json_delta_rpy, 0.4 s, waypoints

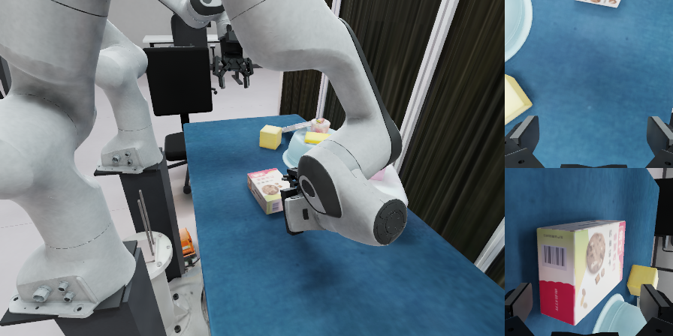R 442 -134 79, -18 86 -48, -11 47 88, 85. L 350 284 252, 3 -35 -94, -93 -35 10, 85. Camera 256 -666 501, 14 84 -52, 99 -16 1

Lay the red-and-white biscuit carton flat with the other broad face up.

{"right": {"position": {"x": 5.1, "y": -16.2, "z": 90.2}, "rotation": {"roll": -12.4, "pitch": -2.0, "yaw": 1.0}}}
